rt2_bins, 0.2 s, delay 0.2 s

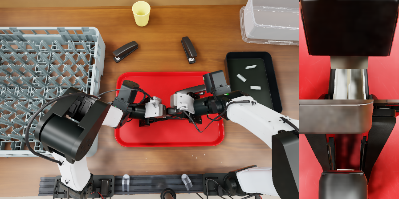R 244 -62 69, 1 74 -67, 100 -3 -2, 26. L 246 -27 16, -4 -88 -47, -100 4 0, 29. Camera 64 30 785, 31 0 -95, -2 -100 0

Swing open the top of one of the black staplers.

0 128 117 135 122 128 129 189 127 128 128 128 128 128 255
